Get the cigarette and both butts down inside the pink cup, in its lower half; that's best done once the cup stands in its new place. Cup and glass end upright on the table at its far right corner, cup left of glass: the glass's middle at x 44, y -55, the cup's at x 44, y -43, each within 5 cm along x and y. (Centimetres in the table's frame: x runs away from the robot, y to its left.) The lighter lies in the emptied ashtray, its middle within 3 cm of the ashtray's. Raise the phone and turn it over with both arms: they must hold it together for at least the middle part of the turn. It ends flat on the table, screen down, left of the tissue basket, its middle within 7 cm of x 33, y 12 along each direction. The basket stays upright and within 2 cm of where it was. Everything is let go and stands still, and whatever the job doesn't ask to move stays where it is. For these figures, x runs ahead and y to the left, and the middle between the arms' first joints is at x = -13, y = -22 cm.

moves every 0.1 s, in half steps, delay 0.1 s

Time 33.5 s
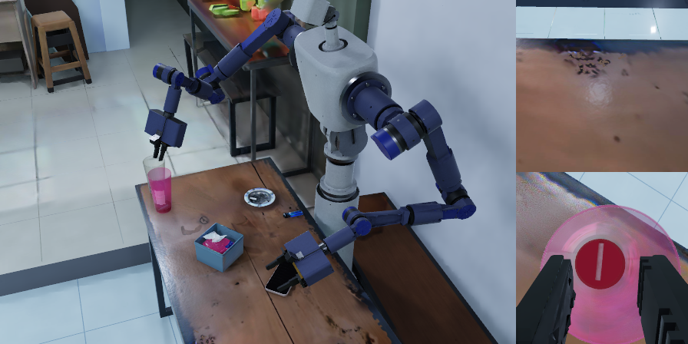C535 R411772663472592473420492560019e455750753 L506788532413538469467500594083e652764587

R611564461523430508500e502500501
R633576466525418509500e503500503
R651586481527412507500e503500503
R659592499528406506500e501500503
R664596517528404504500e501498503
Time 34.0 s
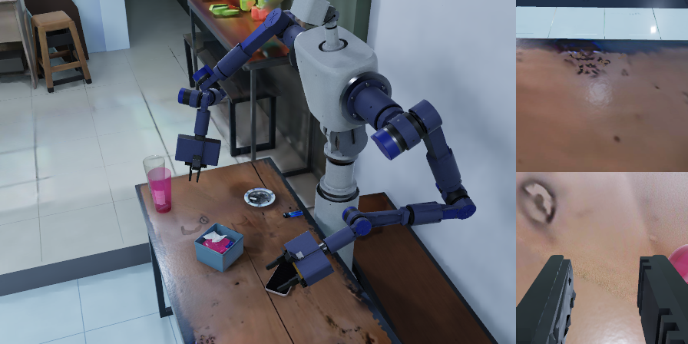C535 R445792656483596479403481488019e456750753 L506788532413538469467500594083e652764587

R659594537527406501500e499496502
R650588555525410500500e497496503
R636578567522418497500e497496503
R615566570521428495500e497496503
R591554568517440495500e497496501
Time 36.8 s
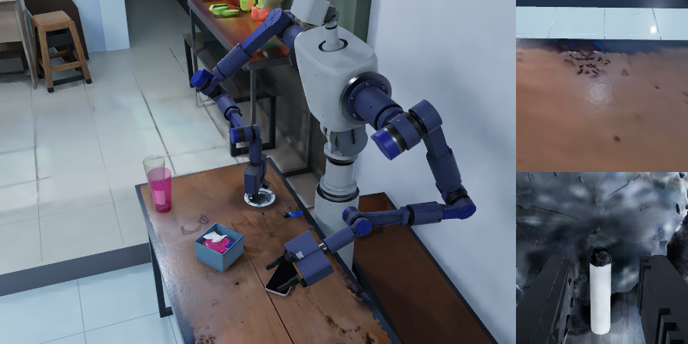C535 R495826677499600500472500404019e456750754 L506788532413538469467500594083e652764587

R500506500
R500506500
R500508500
R500506500
R500504500
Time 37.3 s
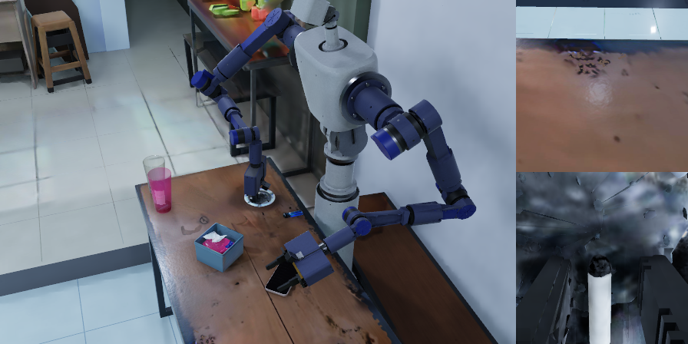C535 R495827677499600500472500404019e456750754 L506788532413538469467500594083e652764587

R500506500
R500506500
R502506501
R500508500
R500506500
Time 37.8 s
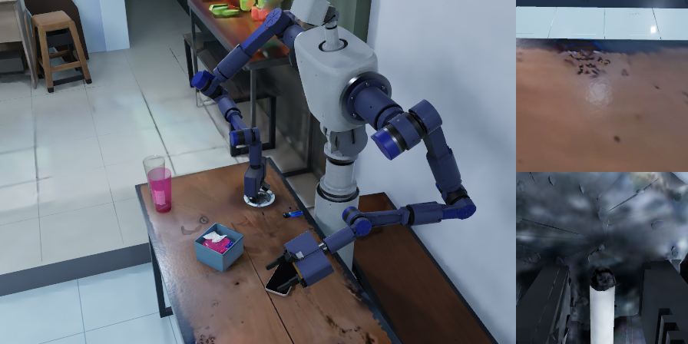C535 R495828677499600500472500404019e457751755 L506788532413538469467500594083e652764587

R500500500
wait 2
R500498500
R499496502
hold
R499500502500500500480
R500498500500500500480
R500498500500500500492
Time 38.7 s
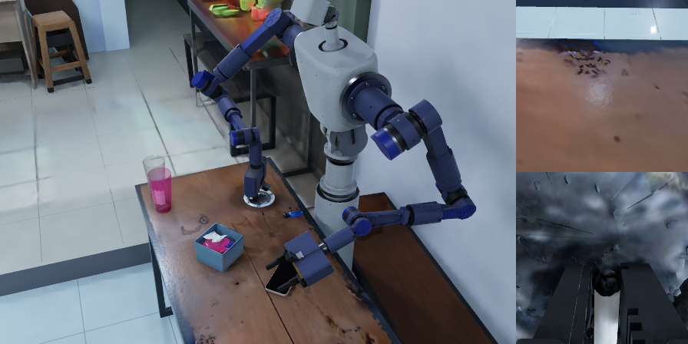C535 R495828678500600500472500404007e457751755 L506788532413538469467500594083e652764587

R500500500500500500495
R500500500500500500495
R500498500500500500495
R500470500
R500442500
R477420494493514495495
R452408492489528490495
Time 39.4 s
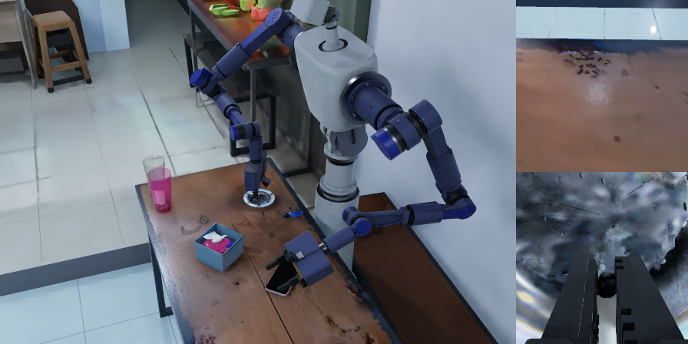C535 R495820677501600499470500405005e455748755 L506788532413538469467500594083e652764587

R441406492487532489496
R441404492487532489495
R443404493487532489496
R442404490485534488496
R465446496492518493495
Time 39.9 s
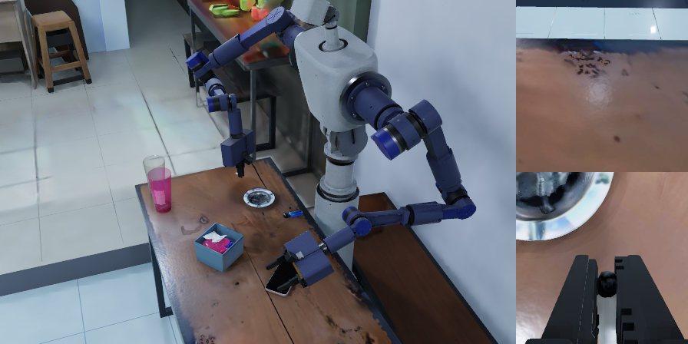C535 R481795675509599486443493418005e449739765 L506788532413538469467500594083e652764587

R489486500
hold
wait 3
R477498488497514497496e500498506
R410492456486550491496e501496522
R323480429474588483496e499492538
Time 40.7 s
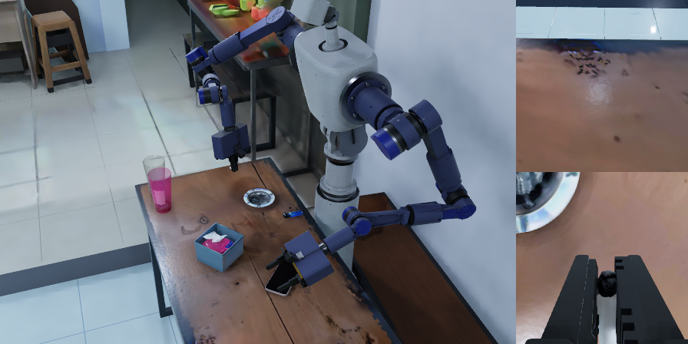C535 R474790672510597480431492428005e447737769 L506788532413538469467500594083e652764587

R251466438466610477496e500488549
R218452469461614478495e501486551
R242450505465598484496e502486543
R330464519476562489496e501492528
R432486512491524497496e502496511
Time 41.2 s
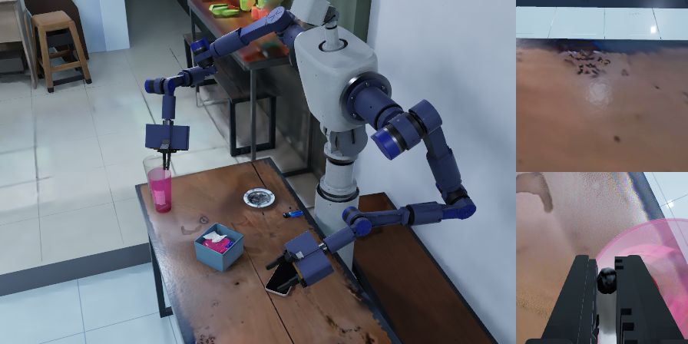C535 R413780662492586449401498512005e447734780 L506788532413538469467500594083e652764587

R489498502
hold
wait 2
R501510498
R501522498
R501526498
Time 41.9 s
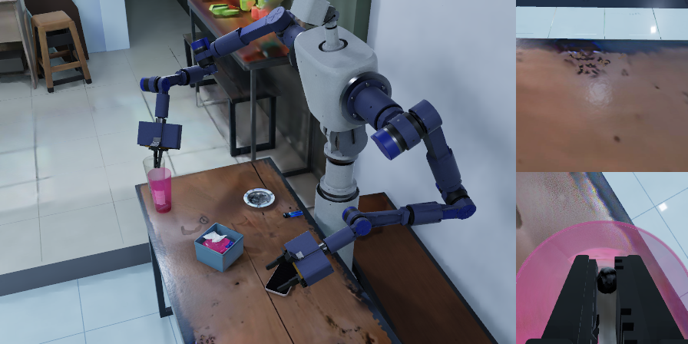C535 R408780663490584447402500518005e448734781 L506788532413538469467500594083e652764587

R501528498
R501528496
R501526498
R501526498
R500526500
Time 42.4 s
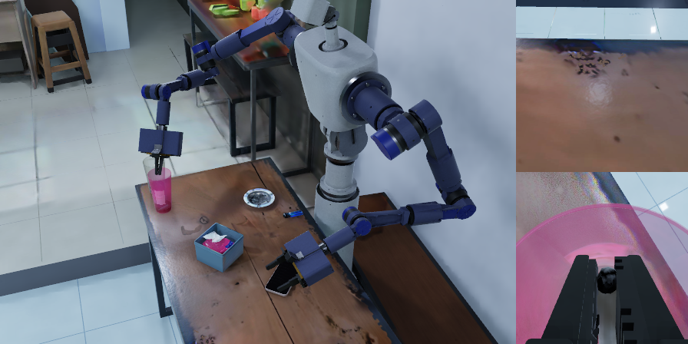C535 R408787662490584447402500518005e449737780 L506788532413538469467500594083e652764587

R500526500
R500528500
R500528500
R500526500
R501526498
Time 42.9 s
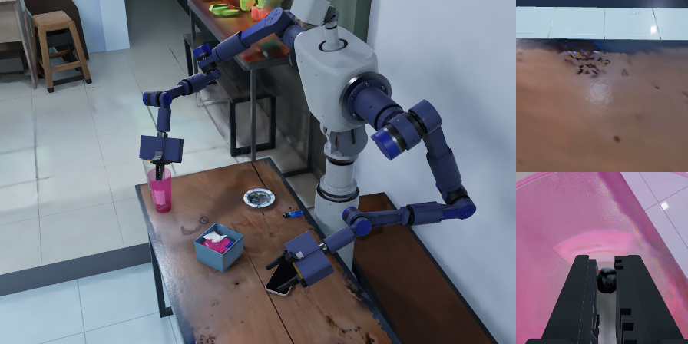C535 R408794662490584447402500518005e451740780 L506788532413538469467500594083e652764587

R500526500
R502518501500500500516
R502508501500500500516
R500500500500500500509
hold
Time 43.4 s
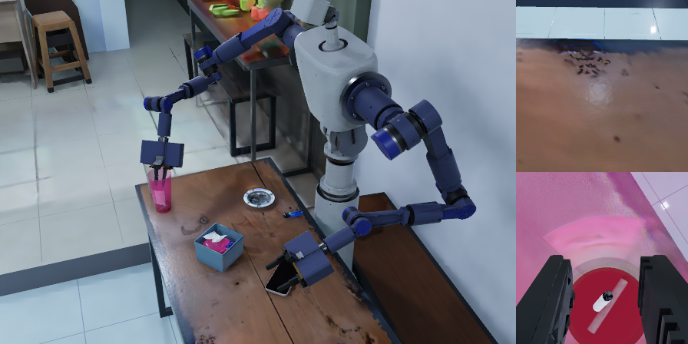C535 R408799662490584447402500518020e452741780 L506788532413538469467500594083e652764587

R500472500
R500446500
R498416499
R497396501
R535404502497512490526
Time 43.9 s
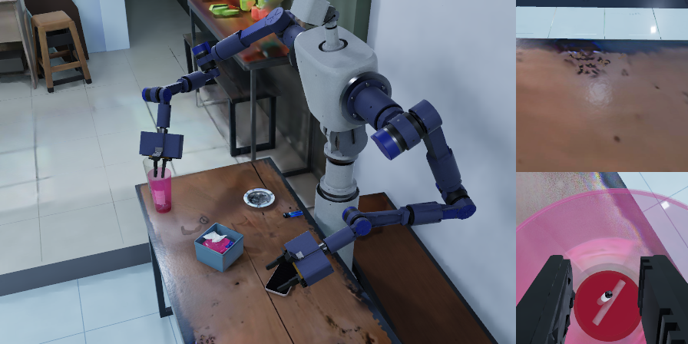C535 R409786662490584447402500518020e450737781 L506788532413538469467500594083e652764587

R573424504495524479526
R587434507493524476514
R587434507493524476500
R549462505496514488500
R511490504
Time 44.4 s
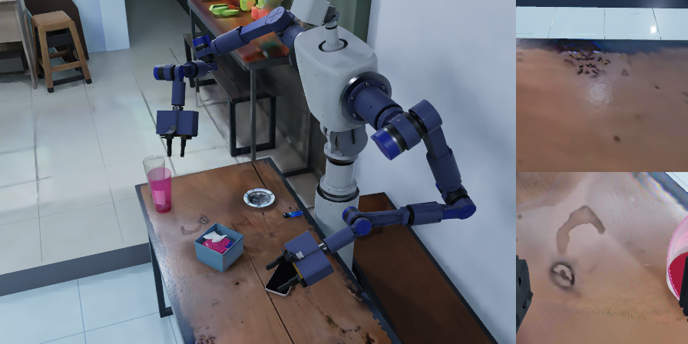C535 R427767663494583444409519537045e448732785 L506788532413538469467500594083e652764587

hold
hold
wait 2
R506516500501502498500e503508499
R527554501502508494500e518530502
R557600505504516489500e537558509
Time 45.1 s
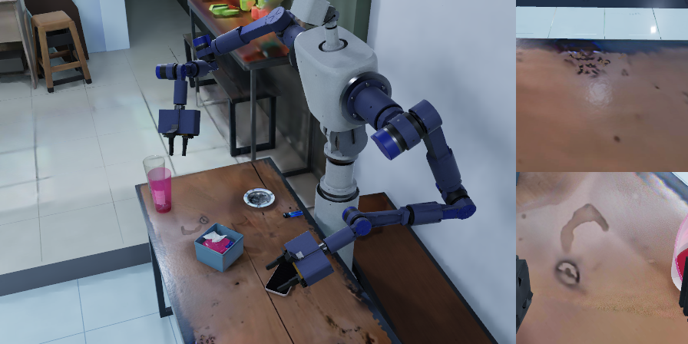C535 R428769663494583445410519539045e450734786 L506788532413538469467500594083e652764587

R592636509503522484500e560580517
R625652512502524482500e580592526
R656652515499526478500e599596531
R679632514494528475500e616592537
R693606517490528473500e625582542
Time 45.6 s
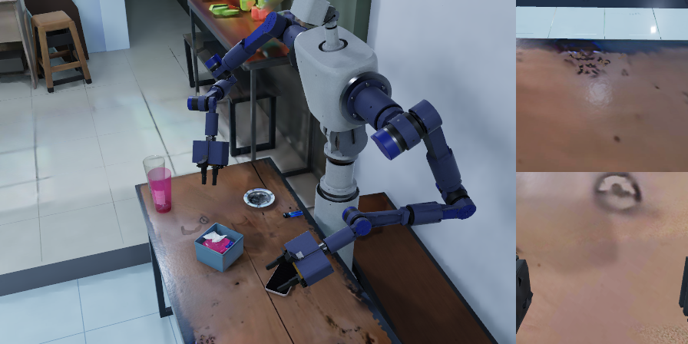C535 R458804666495584447426533559045e468754791 L506788532413538469467500594083e652764587

R692574514488526473500e627564543
R678542512488524475500e620548538
R650516508489522477500e605532533
R614502506490516481500e582520527
R567496502493508489500e549508517
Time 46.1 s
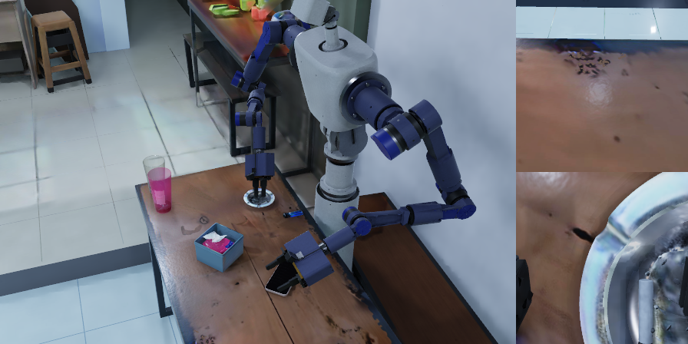C535 R501817669500579439451553569045e497768801 L506788532413538469467500594083e652764587

R525498500498504495500e519502507
R504500501
hold
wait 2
R496506492
R492510487
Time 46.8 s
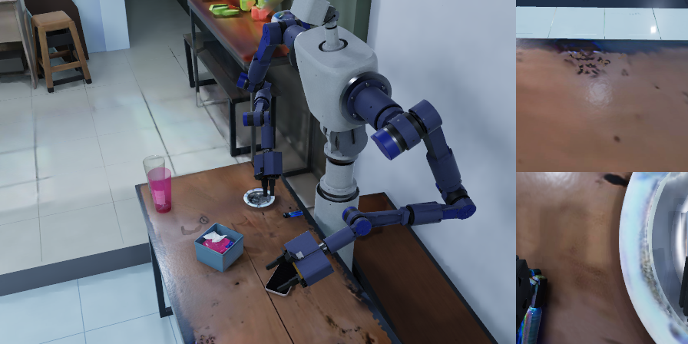C535 R507817669501577437455557569045e502769802 L506788532413538469467500594083e652764587

R491510484
R490510486500498500500
R490512486
R488512485
R499508485
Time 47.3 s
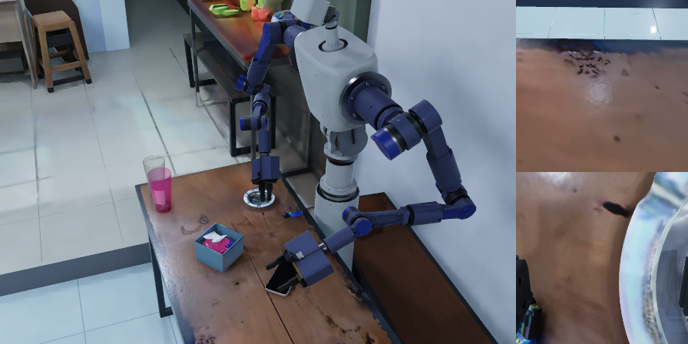C535 R505820665501577437455557569045e501771799 L506788532413538469467500594083e652764587

R507504486
R508504488
R505504491
R503506499
R499508504
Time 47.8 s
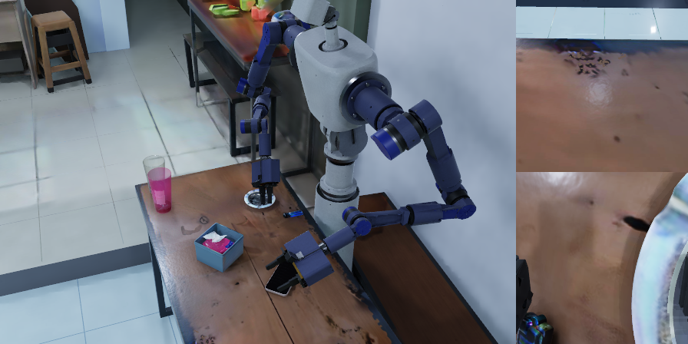C535 R505820662501577436455557568045e502773796 L506788532413538469467500594083e652764587

R497508503
R499508504
R502508501514498509500
R503510497528498518500
R503506492529500521500
